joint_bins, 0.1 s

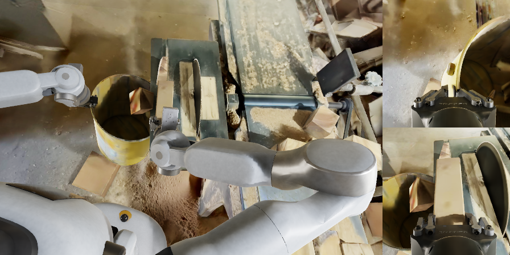R joints -150 -48 79 126 117 8 51, 449 -80 80, 62 24 -75, 29 -95 -6, 54. L joints 27 -40 38 -100 -129 17 -73, 457 229 -68, 24 8 -97, 33 -94 0, 10. Camera 76 -183 884, 42 0 -91, 29 -95 13

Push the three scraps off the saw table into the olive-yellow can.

128 127 128 128 128 128 128 63 123 129 134 128 126 125 130 0
